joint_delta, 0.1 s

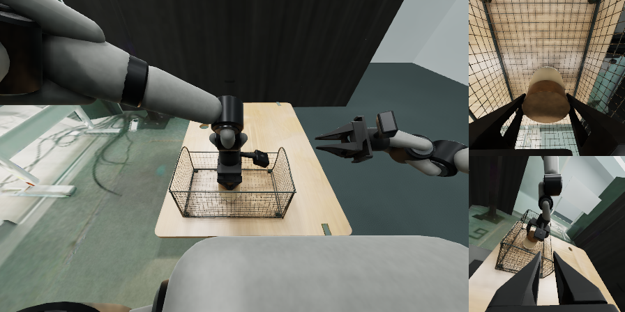R joints -56 84 -79 -103 44 -63 -48, 375 -159 241, 8 99 -15, 86 1 50, 22. L joints -94 34 -100 -111 48 51 -32, 380 71 88, -1 0 -100, -100 0 1, 69. Torso joints 382. Base. Camera 64 59 513, 70 0 -72, 0 -100 0

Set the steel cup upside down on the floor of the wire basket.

R500500500500500500500502 L500500500502500500506459 B500500500
